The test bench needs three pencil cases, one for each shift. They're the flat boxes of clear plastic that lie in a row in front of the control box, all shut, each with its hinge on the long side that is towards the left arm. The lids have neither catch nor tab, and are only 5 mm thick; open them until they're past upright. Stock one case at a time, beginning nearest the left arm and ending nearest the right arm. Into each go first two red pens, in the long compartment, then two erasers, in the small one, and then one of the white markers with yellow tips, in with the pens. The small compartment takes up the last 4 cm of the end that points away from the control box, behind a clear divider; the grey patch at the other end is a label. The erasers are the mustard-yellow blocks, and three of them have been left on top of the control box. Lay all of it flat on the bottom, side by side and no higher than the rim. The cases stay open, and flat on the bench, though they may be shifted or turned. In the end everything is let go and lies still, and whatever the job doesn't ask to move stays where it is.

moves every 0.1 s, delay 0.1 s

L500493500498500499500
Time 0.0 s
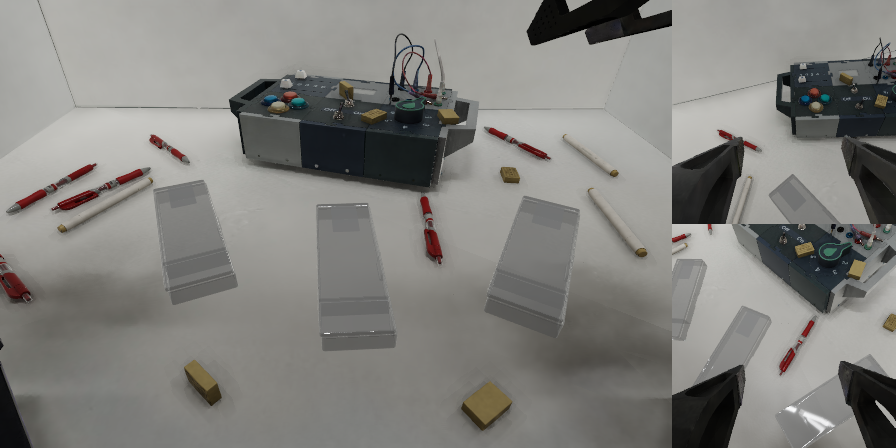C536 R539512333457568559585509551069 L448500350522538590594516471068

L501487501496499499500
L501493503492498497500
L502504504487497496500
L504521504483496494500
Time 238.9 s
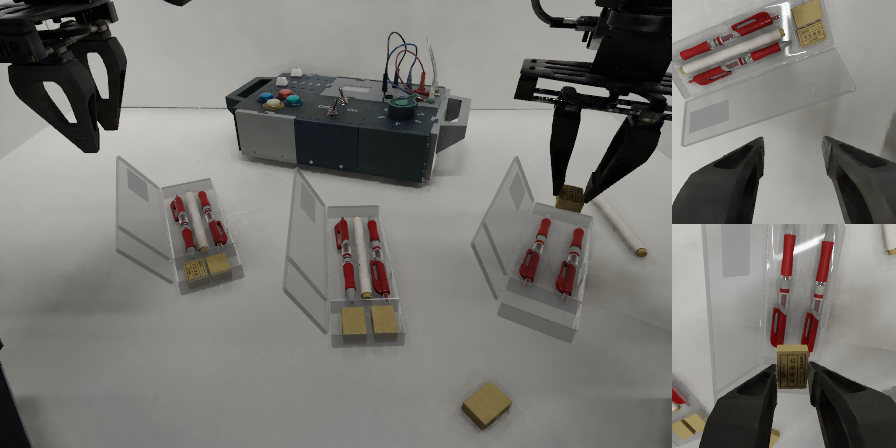C536 R557552336497600502591503458021 L443542337501600502499502400039

R493514468499505499490
R492517465499504499490
R494514472
R497517482500501500490
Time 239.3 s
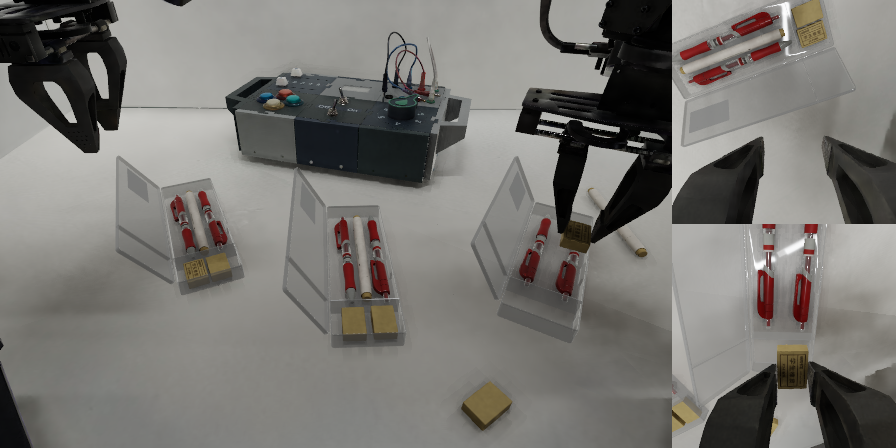C536 R554557326498600502588503452021 L443542337501600502499502400039

R499520489499502500490
R499522492
R499519492
R499516493499501499490
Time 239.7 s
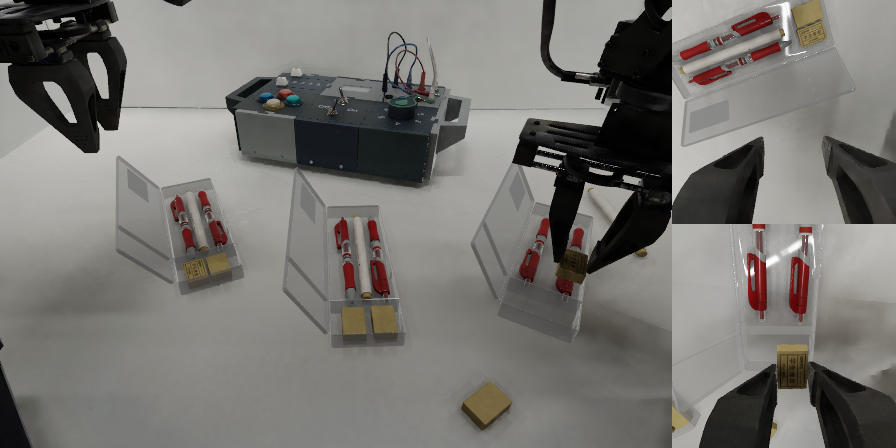C536 R554562323497600503587504450021 L443542337501600502499502400039

R500514493
R500513494
R501512494
R501511494
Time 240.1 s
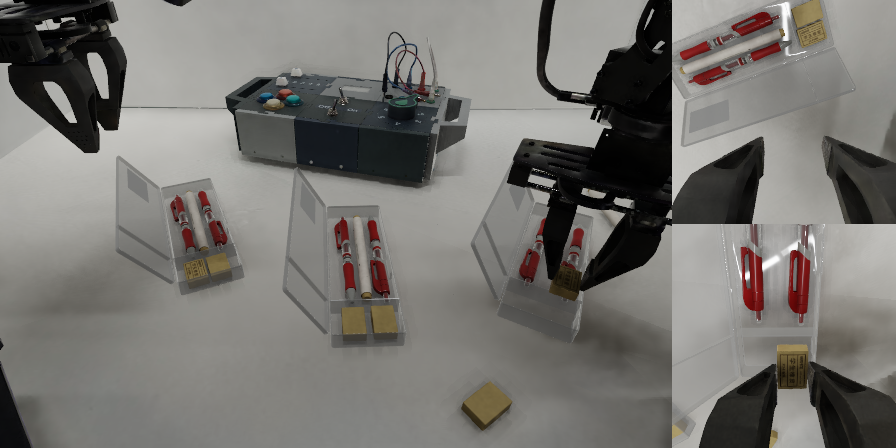C536 R554566322497600503586504449021 L443542337501600502499502400039

R501511494
R501509494
R501507495
R501504496
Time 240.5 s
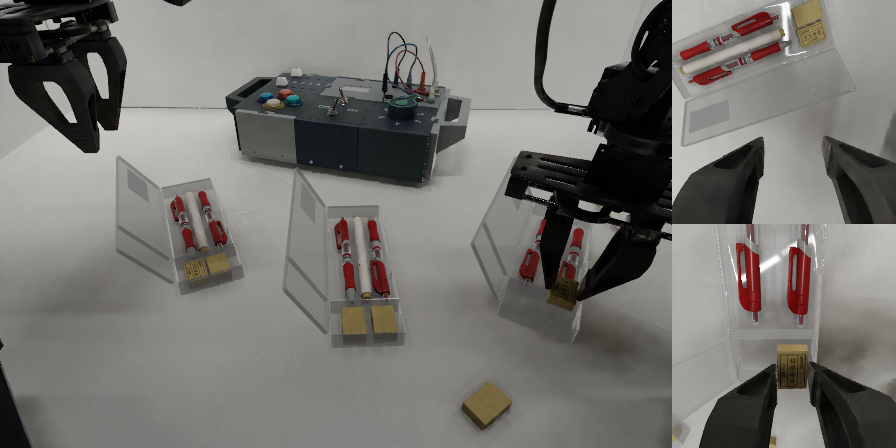C536 R553568322497600503586504449021 L443542337501600502499502400039

R501503496
R501503496
R501503496
R501503497
R501501498
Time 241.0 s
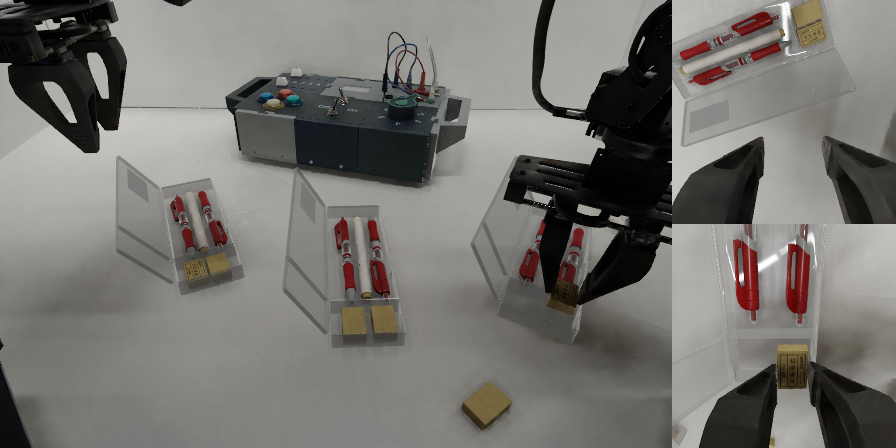C536 R554569321498600502586503450021 L443542337501600502499502400039

hold
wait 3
R500502499500501500490
R500503499
R499504500
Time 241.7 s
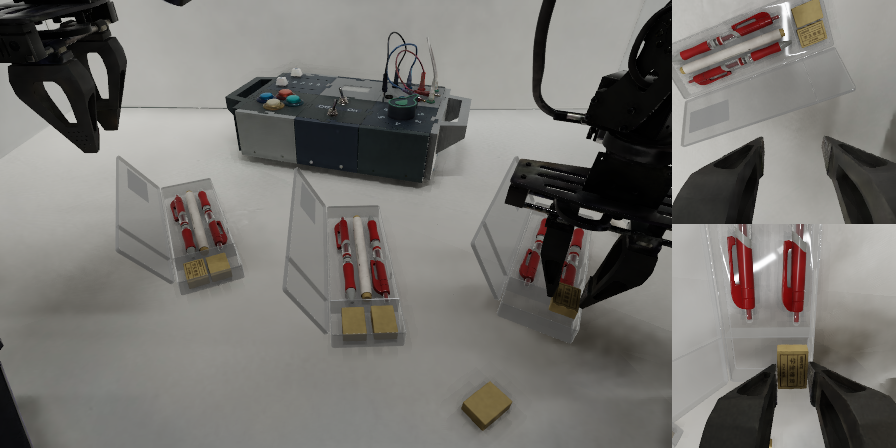C536 R554569320498600502586503449021 L443542337501600502499502400039

R499505501
R499504501
R499503501
hold
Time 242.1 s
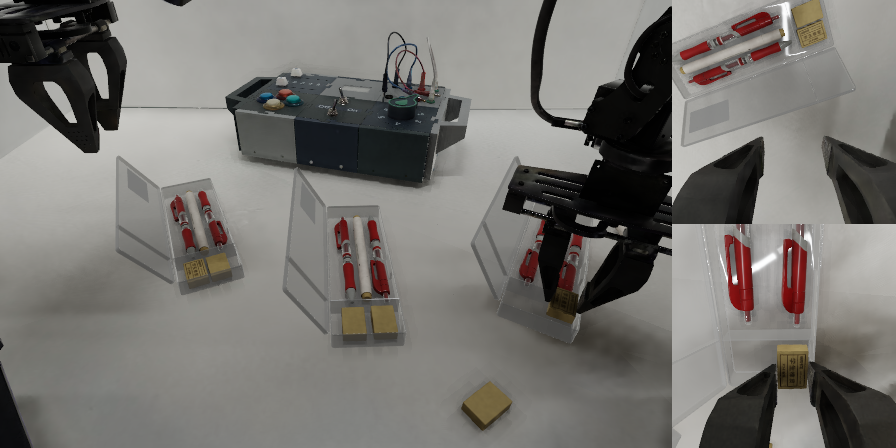C536 R554571320498600502586503449021 L443542337501600502499502400039

hold
hold
hold
R500500500500501500514
R500500500500501500507
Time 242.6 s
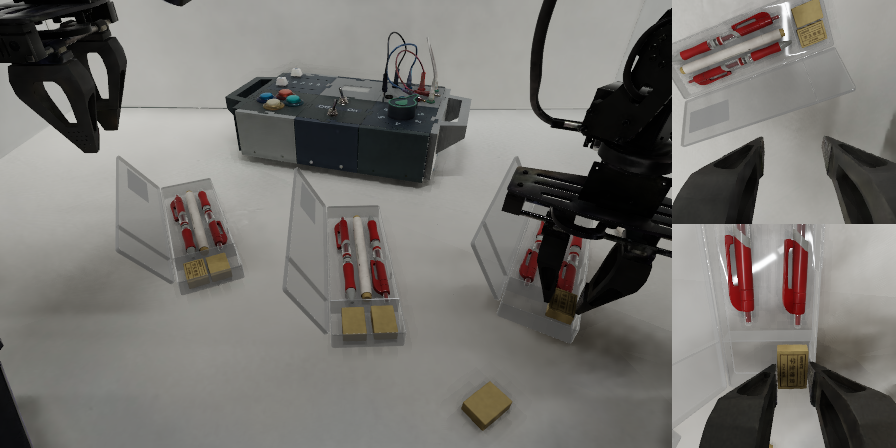C536 R554571321498600502586503449022 L443542337501600502499502400039

R500500500500500500505
hold
hold
hold
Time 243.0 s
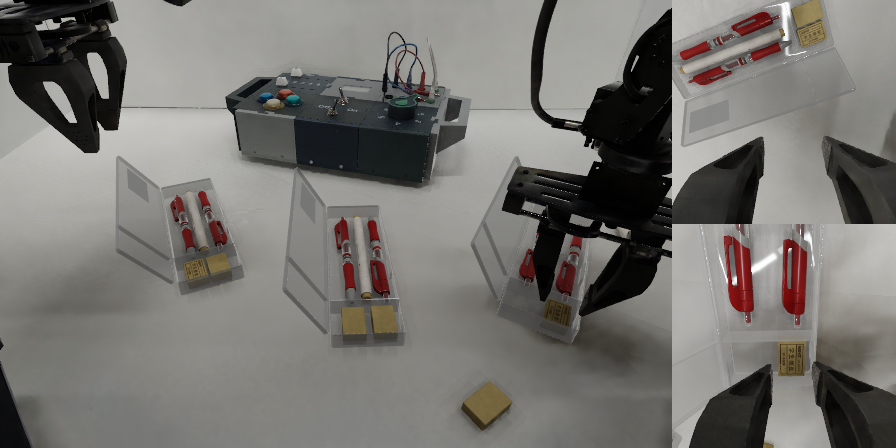C536 R554571321498600502586503448028 L443542337501600502499502400039

hold
R498490498
R496479496
R486475488500506500500
R477476482500512500500
R477482484500510501500
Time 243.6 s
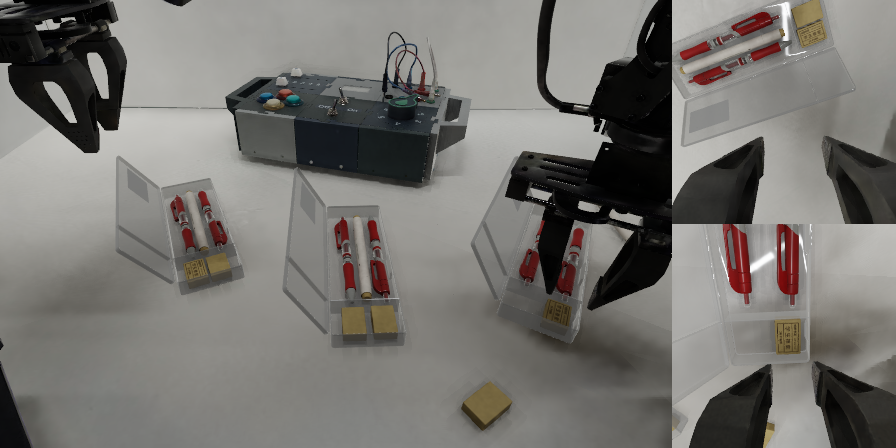C536 R552565317499600501583501444028 L443542337501600502499502400039

R474486483501509501500
R471489481501512501500
R468489479501511501500
R467491478501511501510
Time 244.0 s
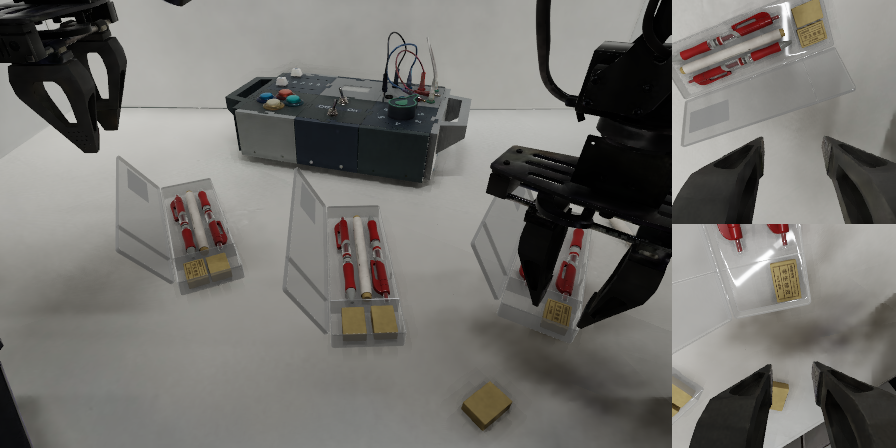C536 R543561307499600501573501432028 L443542337501600502499502400039

R468493480501512501510
R471494481501510501506
R479496487500507501500
R486503493500505500500
